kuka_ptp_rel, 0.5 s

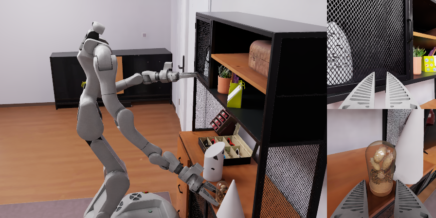R joints -67 -18 -10 -41 40 20 -21, 395 -549 25, 69 -55 -47, -62 -78 -1, 79. L joints 85 11 -6 -125 -16 15 -25, 474 126 517, 87 -47 11, -48 -88 1, 29. Base. Camera -206 -1864 1039, 21 91 -34, 97 -23 0

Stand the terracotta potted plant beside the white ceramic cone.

R: PTP_REL {A1 -20.29, A2 -7.41, A3 0.86, A4 -38.55, A5 0.79, A6 -11.57, A7 -11.63}
R: GRIP(80.4)
L: GRIP(30.5)
